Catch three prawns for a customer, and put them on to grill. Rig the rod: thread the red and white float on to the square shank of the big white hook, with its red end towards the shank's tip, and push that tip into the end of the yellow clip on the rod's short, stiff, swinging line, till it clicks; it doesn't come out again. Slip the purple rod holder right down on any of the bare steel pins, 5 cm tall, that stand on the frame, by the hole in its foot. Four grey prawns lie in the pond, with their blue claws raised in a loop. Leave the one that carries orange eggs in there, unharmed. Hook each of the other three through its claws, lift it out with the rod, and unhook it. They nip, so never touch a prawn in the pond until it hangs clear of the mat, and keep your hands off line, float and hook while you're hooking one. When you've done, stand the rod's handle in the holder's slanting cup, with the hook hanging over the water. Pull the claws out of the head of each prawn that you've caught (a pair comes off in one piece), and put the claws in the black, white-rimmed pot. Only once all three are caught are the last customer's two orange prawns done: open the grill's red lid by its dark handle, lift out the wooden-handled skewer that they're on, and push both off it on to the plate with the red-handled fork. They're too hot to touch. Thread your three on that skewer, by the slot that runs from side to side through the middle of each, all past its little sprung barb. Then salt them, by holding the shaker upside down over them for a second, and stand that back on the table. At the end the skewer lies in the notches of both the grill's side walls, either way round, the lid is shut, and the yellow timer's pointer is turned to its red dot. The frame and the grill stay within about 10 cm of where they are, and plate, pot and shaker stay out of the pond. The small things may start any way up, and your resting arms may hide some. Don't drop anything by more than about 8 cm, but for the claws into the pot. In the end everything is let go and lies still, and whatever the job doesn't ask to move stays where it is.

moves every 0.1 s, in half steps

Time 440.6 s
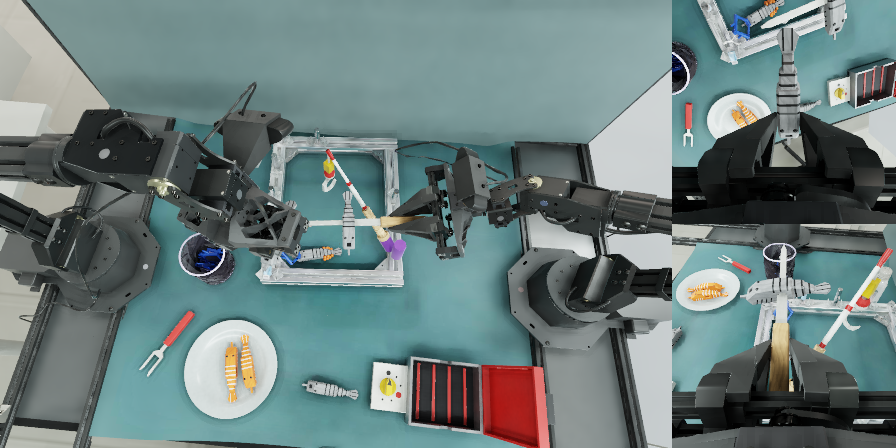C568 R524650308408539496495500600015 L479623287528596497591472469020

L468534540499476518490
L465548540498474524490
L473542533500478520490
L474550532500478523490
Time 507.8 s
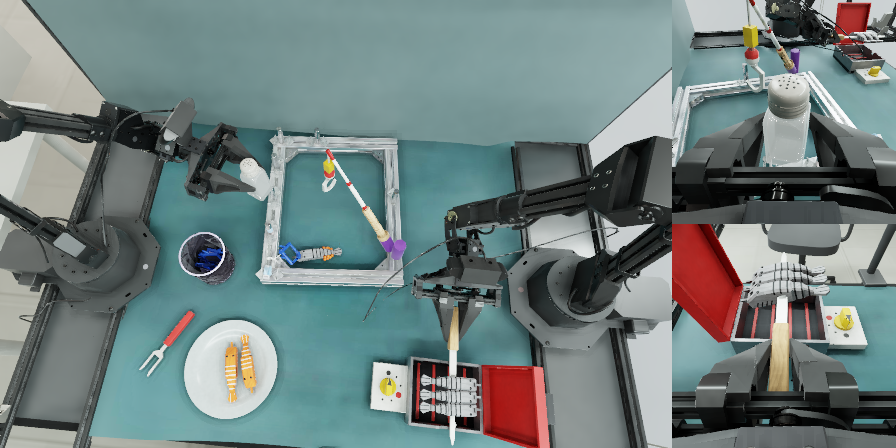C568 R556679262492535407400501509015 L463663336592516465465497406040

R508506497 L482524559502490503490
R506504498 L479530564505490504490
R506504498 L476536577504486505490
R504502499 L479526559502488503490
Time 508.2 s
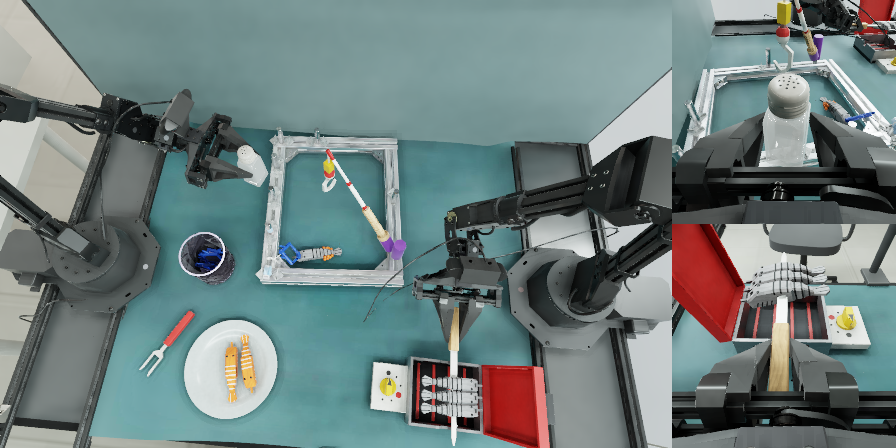C568 R556679261493535407400502509015 L459668347594519471471498404040

R504502499 L481526557502490503490
R503502498 L479532561505490504490
R503502498 L476540574504488505490
R504502499 L480530556502490503490
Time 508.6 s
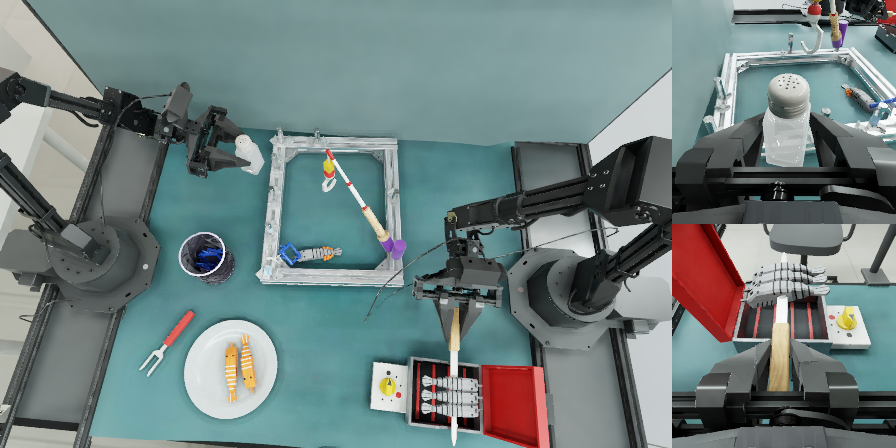C568 R556679261493535407400502508015 L456673357595521477477498403040

R504502499 L480538550502490503490
R504502499 L482544549504492505490
R503502498 L482544552502490503490
L484534542502492503490
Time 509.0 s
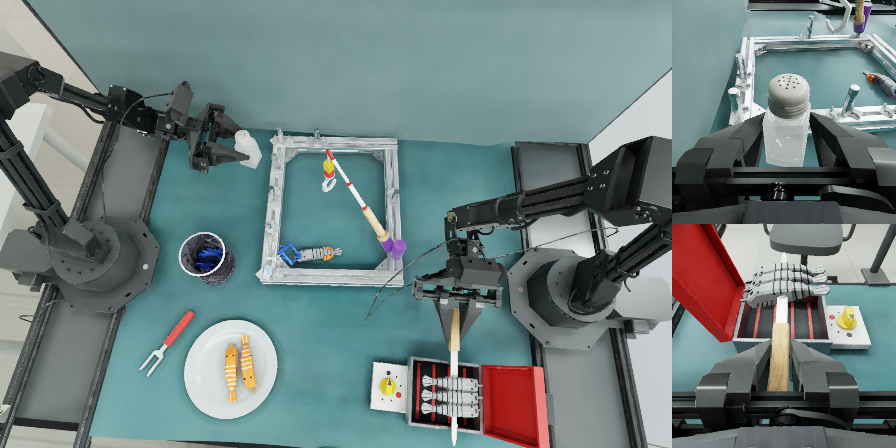C568 R556679261493535407400502508015 L454680364596523482482498402040

R504502499 L489532526
L495532514
L498530507
R504502499 L498524507
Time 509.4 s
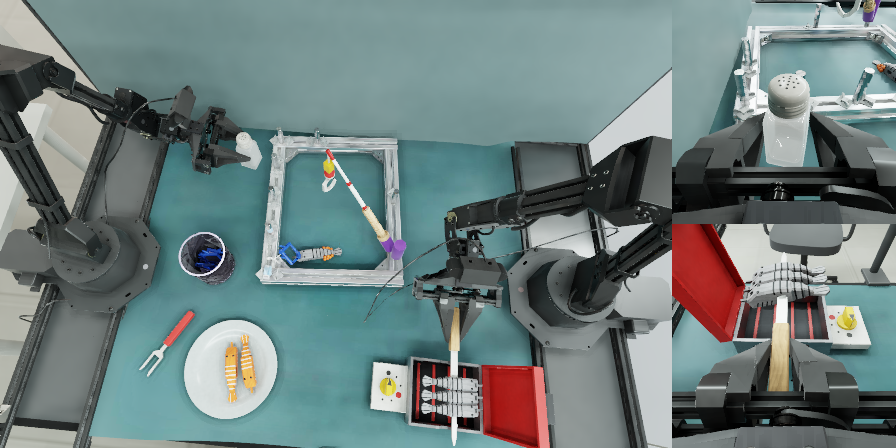C568 R556679261493535407400502508015 L453686366596523483483499401040

L498520504
L498516504
L498514504
L498514504
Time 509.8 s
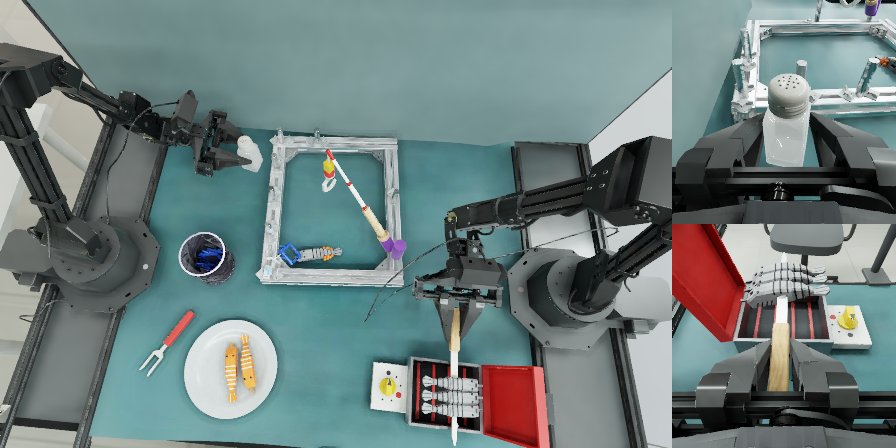C568 R556680261493535407400502508015 L453689366596523484484498401040

L498516504
L498512504
L498506504
L498502504
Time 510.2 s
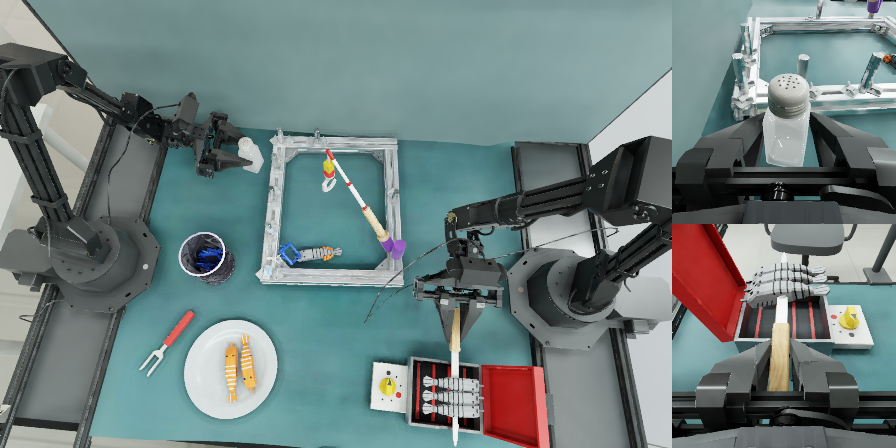C568 R557680261493535407400503508015 L453690366596523484484499401040

L497502502503500500527
L498502501501500502527
L497500502500500500520
hold
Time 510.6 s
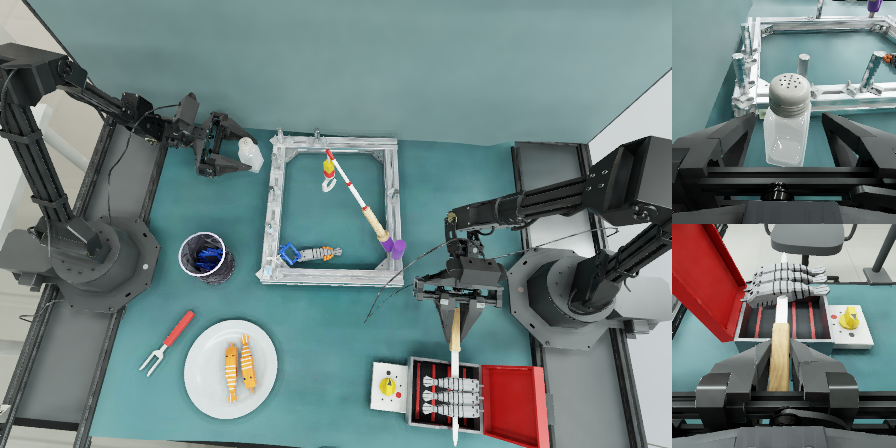C568 R557680261493535407400503508015 L453690366596523484484499401065

hold
hold
hold
hold
hold
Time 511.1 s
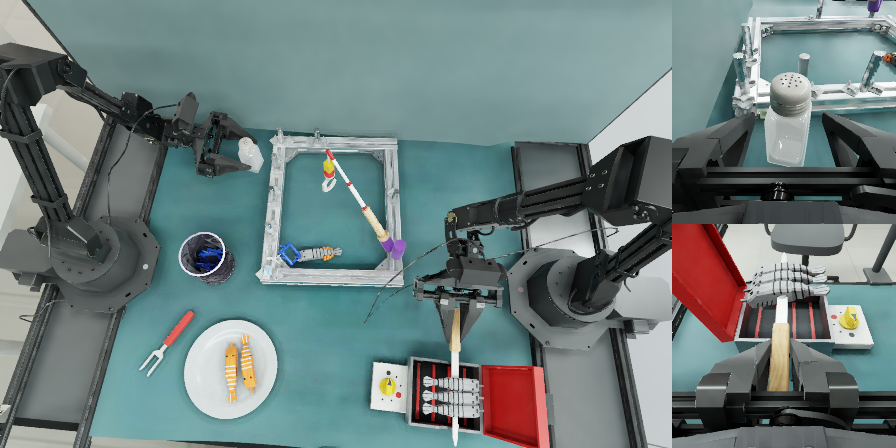C568 R557680261493535406400503508015 L453690367596523484484499401066

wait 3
R497524500502500499490 L472492503
R496544501506500498490 L448486504
R494540502506502498490 L450486508
R491532502 L455484504
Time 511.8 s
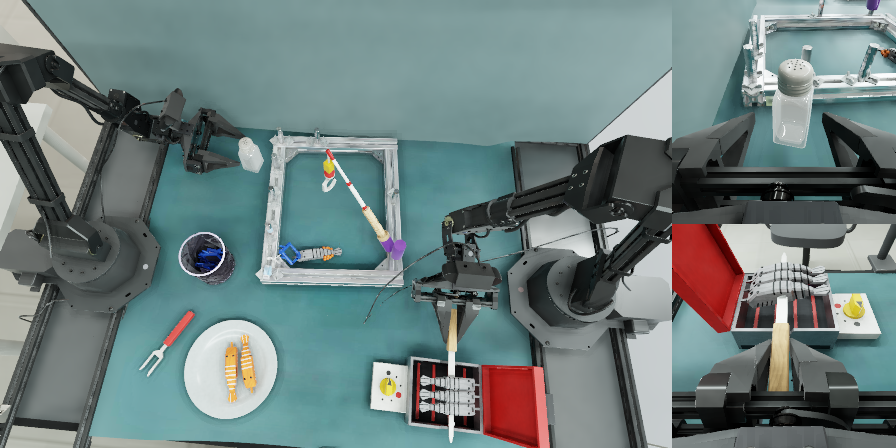C568 R557685261493537407400504509015 L446689369596523485484499401066

R493526500 L460484498
R494526502 L460482498
R494522502 L466484498
R494516502 L476488495
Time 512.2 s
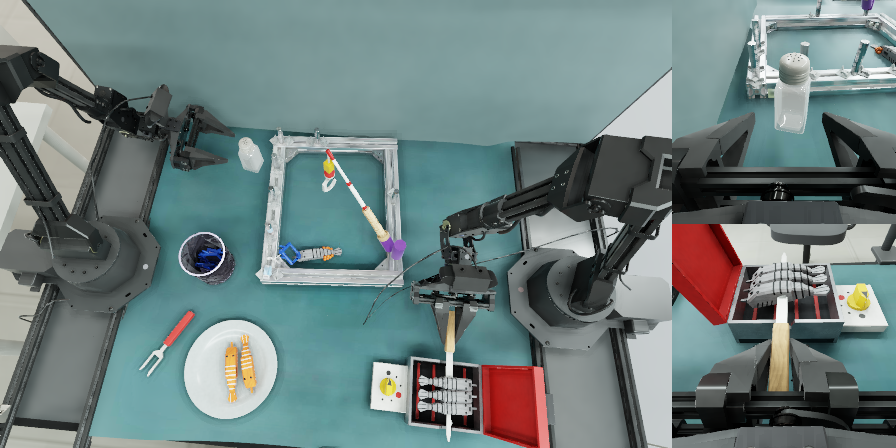C568 R557689261494536407401505509015 L439688370596523484484500401066

R491516502 L488492494
R491516502 L497494490
R491516502 L500494493
R494518502 L500494493
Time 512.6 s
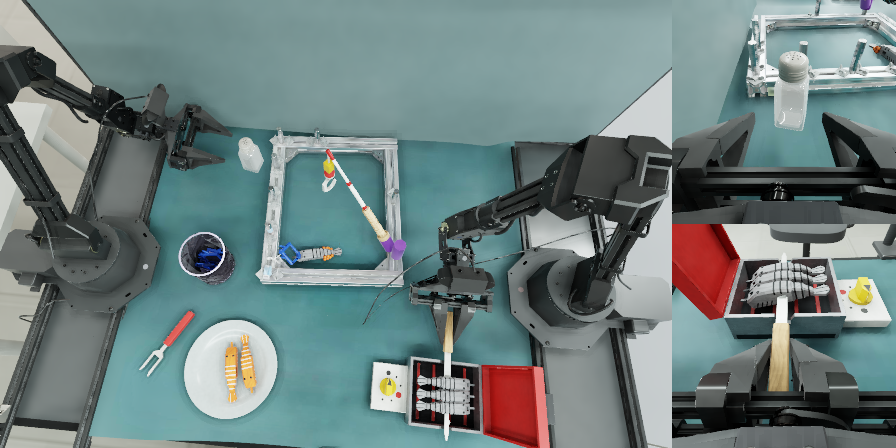C568 R557692261493536407401505509015 L438687370596523484484500401066

R494518502 L500494493
R492516503 L501494494
R494510502 L501494494
R496506501 L501494494
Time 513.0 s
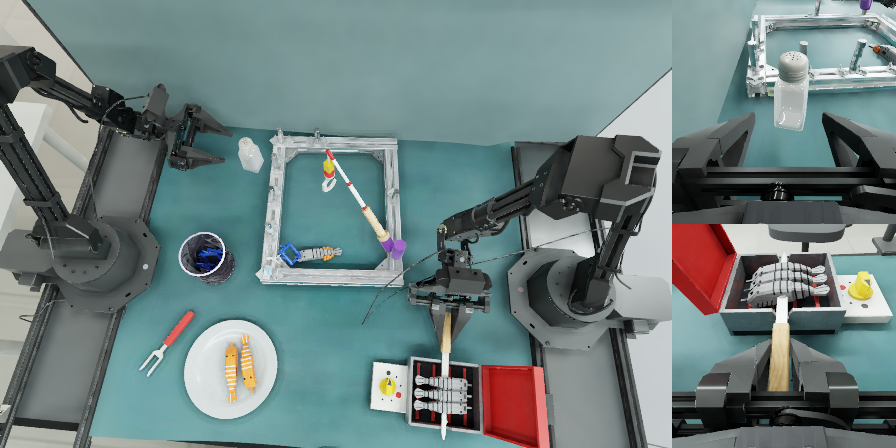C568 R556694261493536407401505510015 L438687370596523484484500401066

R498504501 L501494492
R497504502 L501494494
R497504502 L502496493
R498504501 L501496494
R497504502 L501498494
R497504502 L501498494
R497504502 L501498494
R497504502 L501498494
R497502502 L501498494
R497504502 L500496497
R497502502 L501498494
R497502502 L501498494
R498506501 L501498494
R498508501 L501498494
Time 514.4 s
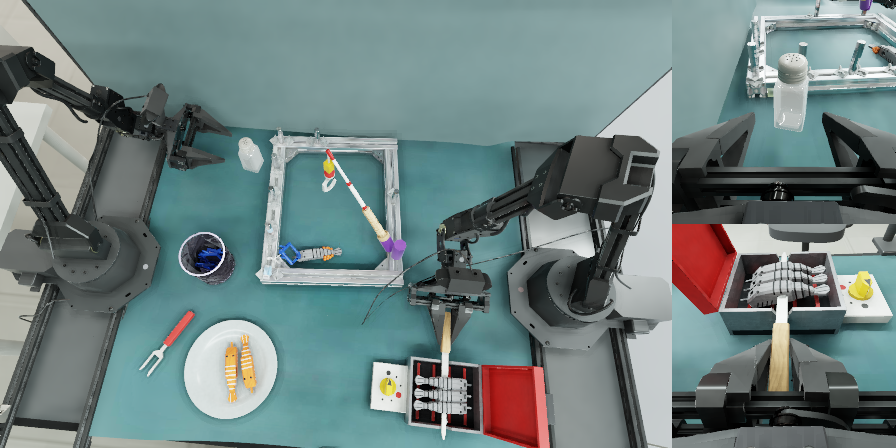C568 R556694261493536407401505509015 L438687369596523484484500401066

R497508502504498502520 L501496494
R497506502504498502520 L501498494
R497504502503498500515 L500498497
L500498497
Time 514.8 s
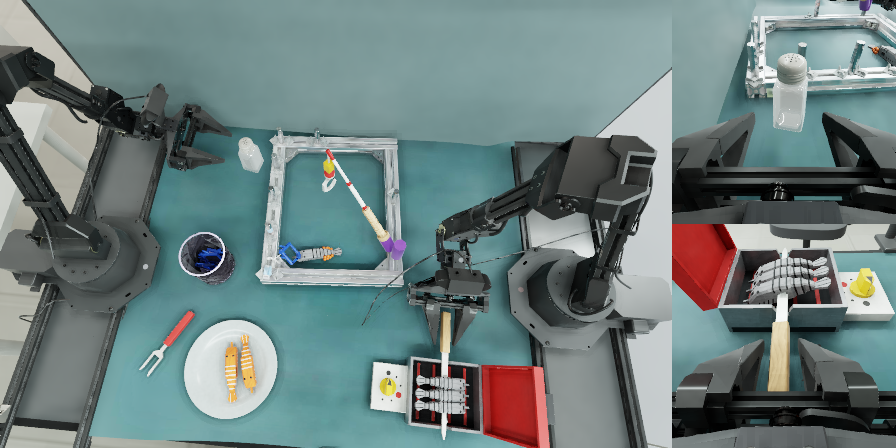C568 R556695261493537407400504509033 L438687369596523484484500401066

L500498497
L500498497
L500498497
L501500494
L501498494
L500498497
L502498496
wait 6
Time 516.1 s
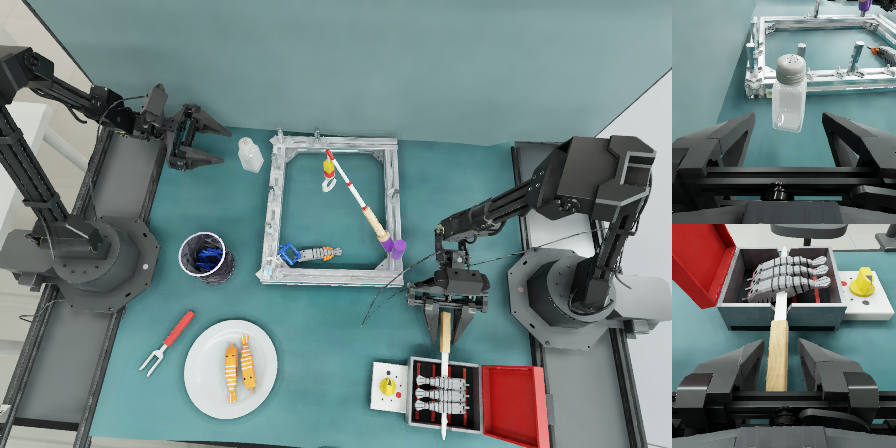C568 R556695262494538408400504508033 L438686369596523484484500401066

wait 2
R501476517
R504454535
R498420544503502508535
R496398544507502512535
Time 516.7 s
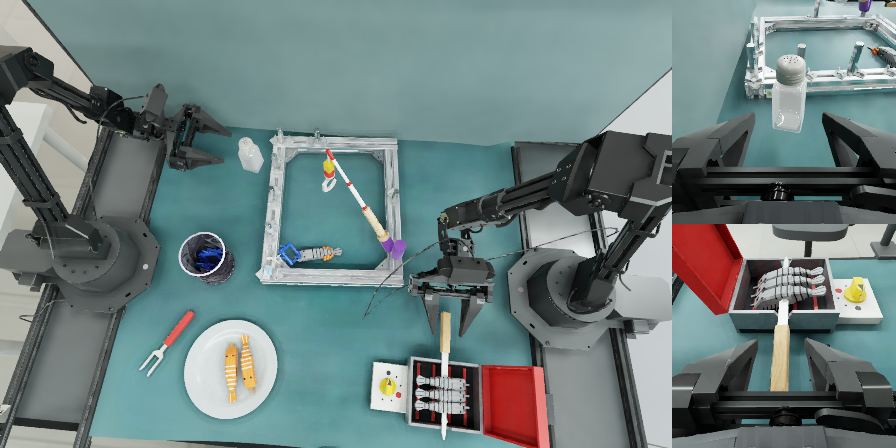C568 R557687266494538408400504508055 L438686369596523484484500401066

R487414520515500523521
R479436499524498535500
R475456484528498539500
R473462475528498539500
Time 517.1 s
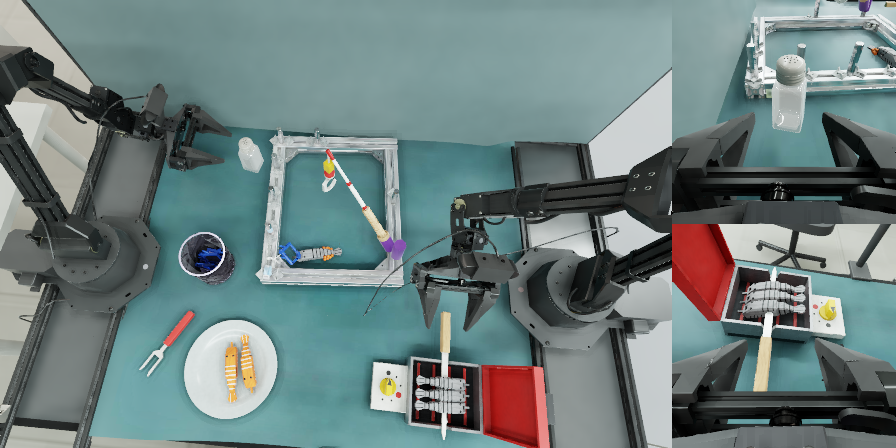C568 R553676267487549414401484505067 L438686369596523484484500401066

R475464474526498538500
R474464472526498541500
R473464471524498542500
R468464469524500542500
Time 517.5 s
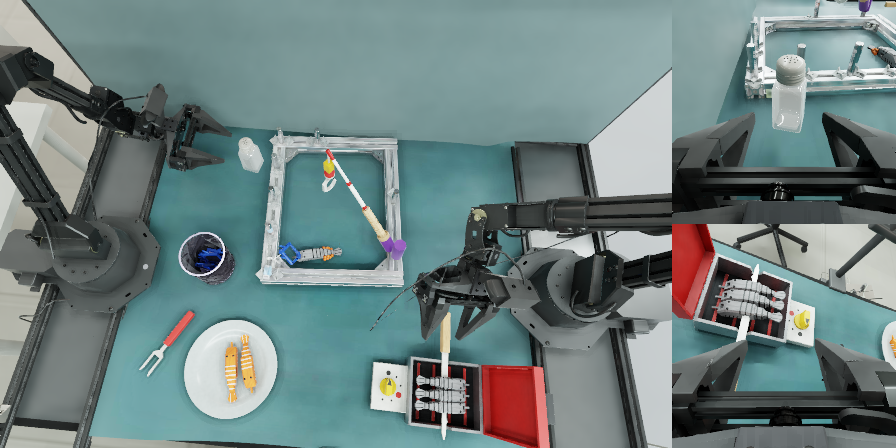C568 R547670262476558422408460498067 L438686369596523484484500401066

R468462464523500540500
R467460460522500541500
R466460456520500543500
R464456452518502544500
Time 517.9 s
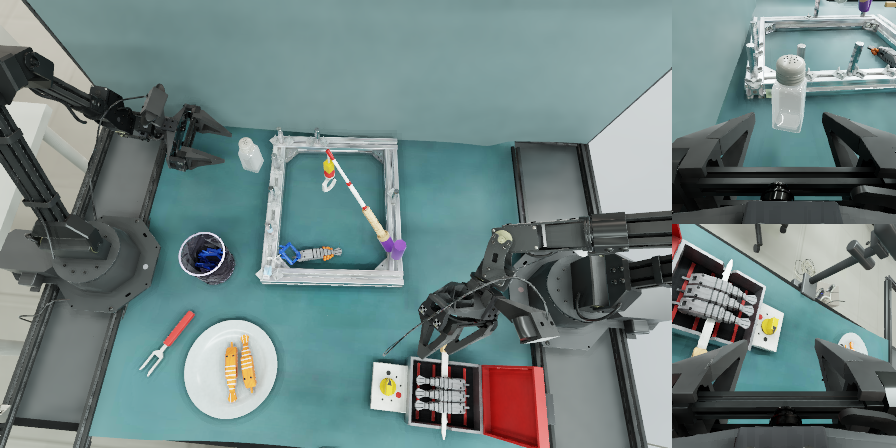C568 R541663255462561431422438489067 L438686369596523484484500401066

R464454447517502545500
R465452444516502543500
R469448436516504543500
R472442431513506543500
